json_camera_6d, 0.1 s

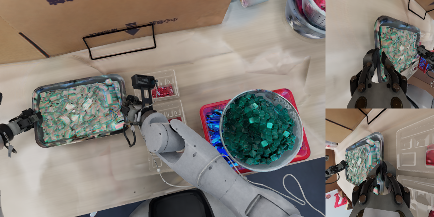R -123 -22 910, -56 -41 72, 79 2 62, 6. L -408 24 899, 41 -39 82, 81 -26 -53, 6. Camera 926, 0 -22 -98
{"right": {"position": [-0.123, -0.022, 0.910], "rotation": [0.268, -0.911, -0.313, 0.787, 0.019, 0.617], "gripper": 0.006}, "left": {"position": [-0.408, 0.024, 0.899], "rotation": [-0.421, -0.882, -0.212, 0.810, -0.260, -0.526], "gripper": 0.006}}

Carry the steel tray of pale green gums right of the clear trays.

{"right": {"position": [-0.126, -0.027, 0.889], "rotation": [0.267, -0.908, -0.324, 0.781, 0.006, 0.625], "gripper": 0.000}, "left": {"position": [-0.407, 0.017, 0.880], "rotation": [-0.419, -0.879, -0.228, 0.810, -0.248, -0.532], "gripper": 0.000}}
